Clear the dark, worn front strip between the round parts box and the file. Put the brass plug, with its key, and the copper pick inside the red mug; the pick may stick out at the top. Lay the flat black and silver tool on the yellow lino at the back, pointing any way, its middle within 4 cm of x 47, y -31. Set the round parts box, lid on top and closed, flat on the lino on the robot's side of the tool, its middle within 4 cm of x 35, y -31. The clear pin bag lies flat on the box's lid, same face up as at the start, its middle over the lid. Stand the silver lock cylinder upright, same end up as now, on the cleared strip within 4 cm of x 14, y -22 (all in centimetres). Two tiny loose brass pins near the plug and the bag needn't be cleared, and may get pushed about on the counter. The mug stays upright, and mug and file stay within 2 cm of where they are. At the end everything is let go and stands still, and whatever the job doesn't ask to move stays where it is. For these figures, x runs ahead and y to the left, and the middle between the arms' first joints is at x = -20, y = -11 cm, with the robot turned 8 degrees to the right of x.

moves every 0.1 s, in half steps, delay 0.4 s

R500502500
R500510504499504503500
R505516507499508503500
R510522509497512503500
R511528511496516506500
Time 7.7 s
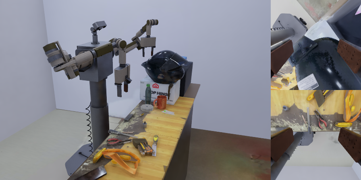C520 R476632599499600502461502408084 L529617811499600500590501544084

R515534516496518506500
R518540519493522505500
R519546523491524505500
R519552527493524505500
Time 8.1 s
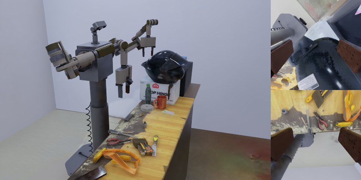C520 R479635600499600500454499411084 L529617811499600500590501544084

R520556531493526503500
R520560535491528504500
R519564544493530503500
R520568548492530501500
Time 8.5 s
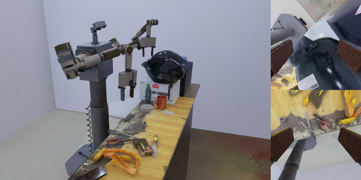C520 R484644604496600494437493423084 L529617811499600500590501544084

R518570553491530499500
R514572561493530498500
R510574567495530498500
R508576572497532497500
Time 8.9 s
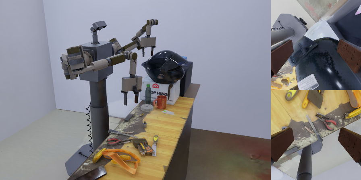C520 R490657612494599488421488441084 L529617811498600500590501544084

R503574576499532496500
R501574583499530496500
R496570587500530496500
R492566591502530495500
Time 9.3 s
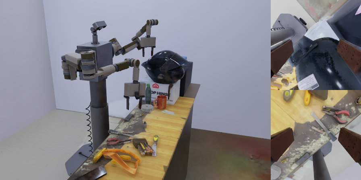C520 R494670623494599485409488460084 L529617811498600500590501544084

R486564593502530495500
R482558594505528496500
R481552592505526496500
R479548591505526496500
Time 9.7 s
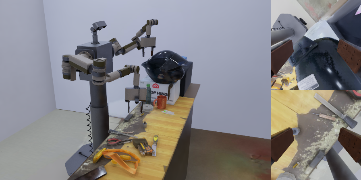C520 R496684640496599485401494484084 L529617811498600500590501544084

R477544592507526497500
R474536585510524498500
R475530580510522498500
R476526571508518499500
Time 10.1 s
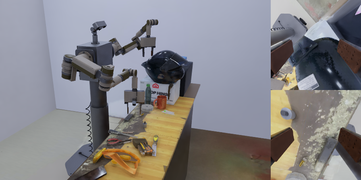C520 R493696661499599489400500509084 L529617811498600500590501544084

R476522562506516500500
R477516553506516500500
R480512544504512500500
R483510530503508501500
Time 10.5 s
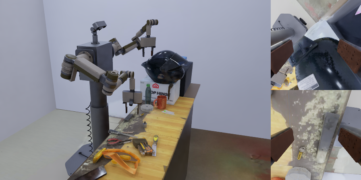C520 R490702676500600495403501525084 L529617811498600500590501544084

R488506519
R492504507
R494502502
R494502500
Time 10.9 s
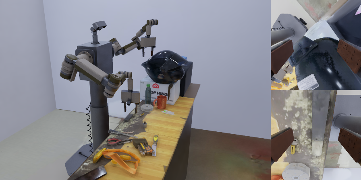C520 R488705687501600499406502535084 L529617811498600500590501544084

R492502501
R494502500
R494502502
R496502501
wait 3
R499512498502502499470
R499522496502502499470
R498528494501502502489
R498528494
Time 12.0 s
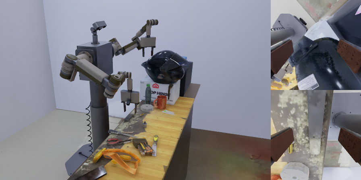C520 R487706688501600499407501536084 L529617811498600500590501544084

R498528494
R499528496500502500500
R499518498
R497506499500502500460
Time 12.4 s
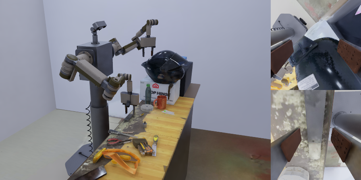C520 R486710688501600500407501537056 L529617811498600500590501544084

R499500498500500500460
R500500500500500500467
R500500500500500500469
R500500500500500500469
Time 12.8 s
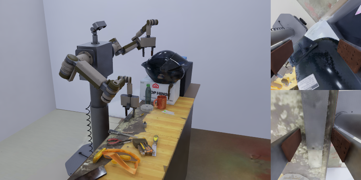C520 R486714687501600500408501538044 L529617811498600500590501544084

R500500500500500500469
R507466495
R512430493
R540428481
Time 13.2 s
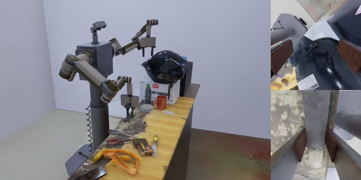C520 R486714687501600500408501538032 L529617811498600500590501544084

R559440469
R536468478
R512490493
hold
hold
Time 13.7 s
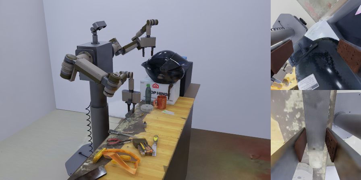C520 R491703684500600500407500538032 L529617811498600500590501544084

R506500498
R522504496
R543510495500496500490
R564514493500492500490
R583518488501492497490
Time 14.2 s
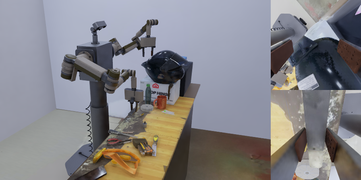C520 R495700682501600500408501538032 L529617811498600500590501544084

R597518479501494497490
R605518471501492497490
R614518461500492496490
R615514454500492494490
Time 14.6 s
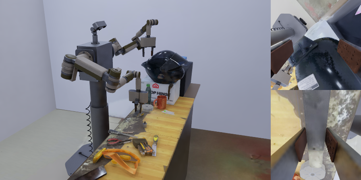C520 R507703680501600501406501534032 L529617811498600500590501544084

R616512445500490494490
R612510439499490492490
R606506430496492491490
R593502429496492491490
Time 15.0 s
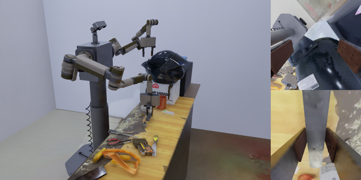C520 R529707673504600501404503528032 L529617811498600500590501544084

R584498428496492491490
R572496430495492493490
R560494437495494493490
R544492451495496493490
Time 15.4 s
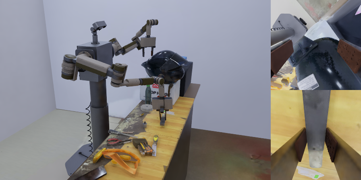C520 R555709657511599500402511519032 L529617811498600500590501544084

R533494462498498494490
R518496478
R505498492
hold
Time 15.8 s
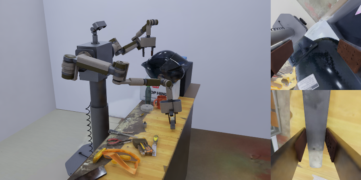C520 R567708645516599498402516514032 L529617811498600500590501544084

hold
hold
hold
R502512499
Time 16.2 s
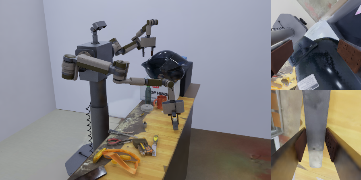C520 R570708640517598497402518513032 L529617811498600500590501544084

R500524500
R498530501
R498526501
R499514503498498501515
R499504503498498501515
R501500502500500500509
hold
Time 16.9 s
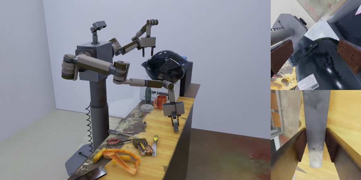C520 R571712640518598497403518513032 L529617811498600500590501544084

hold
hold
R493464505499502503500
R489428511497504503500
